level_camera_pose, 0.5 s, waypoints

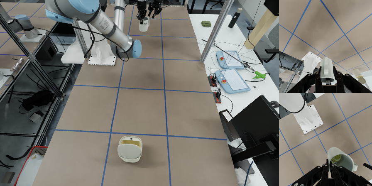R 20 635 1196, 0 100 0, 52 0 85, 6. L 103 626 1283, -43 82 -38, 66 0 -75, 45. Camera 988, 0 81 58, 100 0 0
R505659549500600500552500585006 L526657571457582462566500425045

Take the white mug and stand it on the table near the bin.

R505659549501600500552500585000 L531645576457582462566500425045
